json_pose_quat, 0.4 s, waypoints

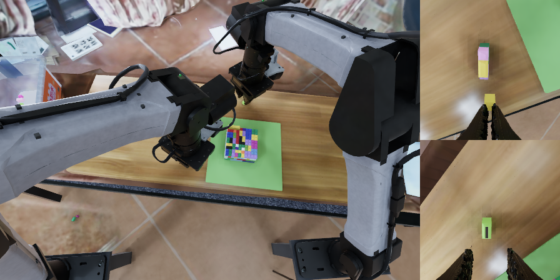R 412 -136 40, -1 0 -100, -84 -55 1, 29. L 231 25 51, -1 2 -100, -62 -78 -1, 6. Camera 55 -2 550, 41 -5 -91, -6 -100 3
{"right": {"position": [0.412, -0.136, 0.040], "rotation": [0.003, 0.880, -0.475, -0.003], "gripper": 0.029}, "left": {"position": [0.231, 0.025, 0.051], "rotation": [0.007, -0.944, 0.329, 0.007], "gripper": 0.006}}

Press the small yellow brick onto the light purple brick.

{"left": {"position": [0.233, 0.026, 0.045], "rotation": [0.005, -0.944, 0.331, 0.007], "gripper": 0.000}}
